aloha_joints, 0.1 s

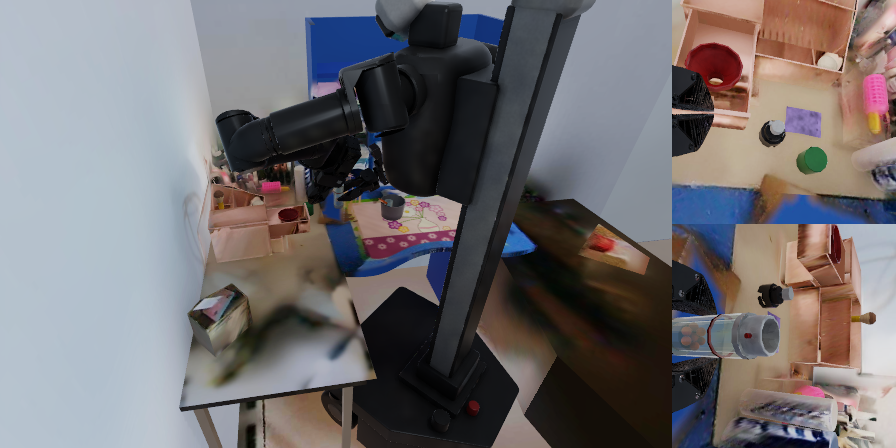R joints -10 -47 54 -82 -31 -21 22, 387 -91 47, 46 81 -35, 87 -49 0, 38. L joints -73 48 -106 -137 115 25 90, 313 128 156, 52 10 -85, -46 -81 -37, 0. Camera -418 845 795, 54 -61 -58, -75 -66 0
[-1.268, 0.838, -1.853, -2.391, 2.014, 0.443, 1.569, 0.00, -0.178, -0.816, 0.938, -1.429, -0.542, -0.367, 0.392, 0.41]

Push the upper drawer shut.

[-1.591, 0.510, -2.426, -2.375, 1.984, -0.150, 1.568, 0.00, -0.178, -0.816, 0.938, -1.429, -0.542, -0.367, 0.392, 0.00]
